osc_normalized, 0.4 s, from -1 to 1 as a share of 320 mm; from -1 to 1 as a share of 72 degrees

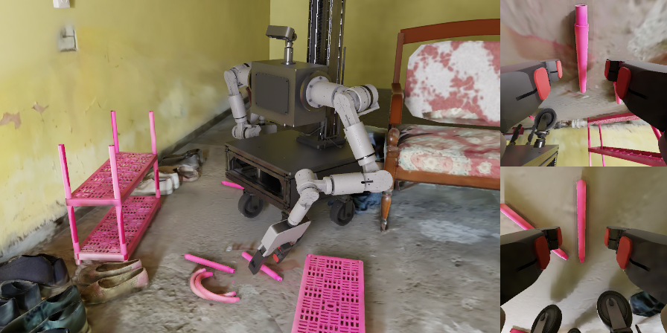R -226 -513 96, -1 1 -100, -94 34 2, 106. L 313 279 42, 4 -51 -86, 100 4 3, 106. Camera 1239 1547 1042, -52 -78 -34, -83 56 0

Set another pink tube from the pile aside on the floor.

[0.000, 0.000, 0.000, 0.000, 0.000, 0.000, -1.00, -0.002, 0.002, -0.013, 0.000, 0.000, 0.000, -1.00]
